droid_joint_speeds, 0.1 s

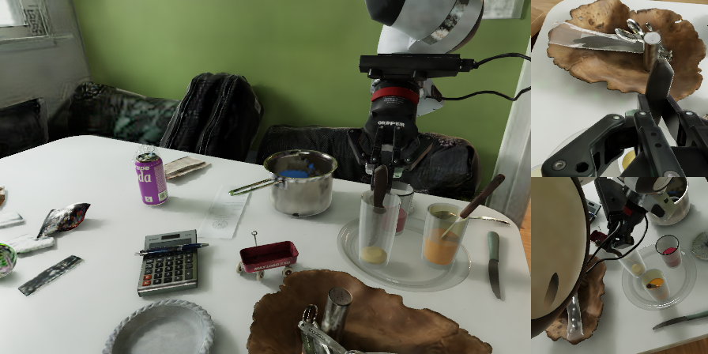R joints -12 23 9 -114 37 105 36, 494 120 183, -36 65 -67, 87 49 0, 20. Camera 229 557 428, 71 -56 -43, -63 -78 -3

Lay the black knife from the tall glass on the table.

[0.02, -0.39, -0.01, 0.00, 0.03, -0.32, 0.22, 1.00]
